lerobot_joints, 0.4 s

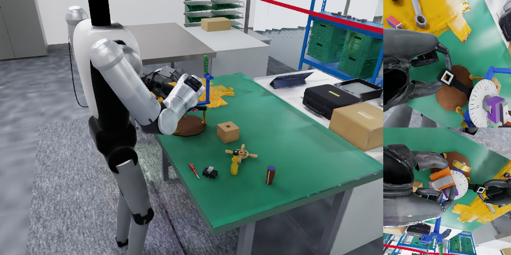R joints -30 -2 35 -86 38 52 2, 345 8 169, -30 39 -87, 77 64 2, 39, tips 74 130 69, 41 141 146, 26 99 68, 2 107 72, -20 113 68. L joints -3 6 -4 -81 -9 -25 2, 379 160 102, 11 -93 -35, -99 -11 0, 30, tips 51 -124 90, 6 -132 148, -8 -97 68, -29 -99 69, -49 -97 67. Camera -161 -1176 768, 38 77 -51, 90 -44 0
{"right_j1.pos": -30.1, "right_j2.pos": -2.1, "right_j3.pos": 34.7, "right_j4.pos": -85.6, "right_j5.pos": 37.7, "right_j6.pos": 52.5, "right_j7.pos": 2.0, "right_grip.pos": 38, "right_thumb_x.pos": 74.1, "right_thumb_y.pos": 130.3, "right_thumb_z.pos": 69.3, "right_index_x.pos": 41.2, "right_index_y.pos": 141.3, "right_index_z.pos": 146.3, "right_middle_x.pos": 25.9, "right_middle_y.pos": 99.5, "right_middle_z.pos": 68.4, "right_ring_x.pos": 1.6, "right_ring_y.pos": 106.8, "right_ring_z.pos": 71.5, "right_little_x.pos": -20.5, "right_little_y.pos": 113.1, "right_little_z.pos": 67.7, "left_j1.pos": -3.5, "left_j2.pos": 5.8, "left_j3.pos": -4.4, "left_j4.pos": -81.0, "left_j5.pos": -9.5, "left_j6.pos": -25.1, "left_j7.pos": 2.5, "left_grip.pos": 31, "left_thumb_x.pos": 50.7, "left_thumb_y.pos": -124.3, "left_thumb_z.pos": 90.1, "left_index_x.pos": 5.8, "left_index_y.pos": -131.8, "left_index_z.pos": 147.5, "left_middle_x.pos": -8.4, "left_middle_y.pos": -96.6, "left_middle_z.pos": 67.7, "left_ring_x.pos": -29.4, "left_ring_y.pos": -99.3, "left_ring_z.pos": 69.3, "left_little_x.pos": -49.2, "left_little_y.pos": -97.3, "left_little_z.pos": 67.4}

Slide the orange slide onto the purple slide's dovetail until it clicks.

{"right_j1.pos": -30.0, "right_j2.pos": -1.6, "right_j3.pos": 34.3, "right_j4.pos": -84.6, "right_j5.pos": 37.7, "right_j6.pos": 50.6, "right_j7.pos": 1.4, "right_grip.pos": 0, "right_thumb_x.pos": 74.2, "right_thumb_y.pos": 130.3, "right_thumb_z.pos": 69.4, "right_index_x.pos": 41.1, "right_index_y.pos": 140.8, "right_index_z.pos": 146.1, "right_middle_x.pos": 25.9, "right_middle_y.pos": 99.4, "right_middle_z.pos": 68.5, "right_ring_x.pos": 1.6, "right_ring_y.pos": 106.9, "right_ring_z.pos": 71.4, "right_little_x.pos": -20.5, "right_little_y.pos": 113.1, "right_little_z.pos": 67.7, "left_j1.pos": -3.5, "left_j2.pos": 5.8, "left_j3.pos": -4.4, "left_j4.pos": -81.0, "left_j5.pos": -9.5, "left_j6.pos": -25.1, "left_j7.pos": 2.5, "left_grip.pos": 0, "left_thumb_x.pos": 50.7, "left_thumb_y.pos": -124.3, "left_thumb_z.pos": 90.1, "left_index_x.pos": 5.9, "left_index_y.pos": -131.2, "left_index_z.pos": 147.3, "left_middle_x.pos": -8.4, "left_middle_y.pos": -96.6, "left_middle_z.pos": 67.7, "left_ring_x.pos": -29.4, "left_ring_y.pos": -99.3, "left_ring_z.pos": 69.3, "left_little_x.pos": -49.2, "left_little_y.pos": -97.4, "left_little_z.pos": 67.3}
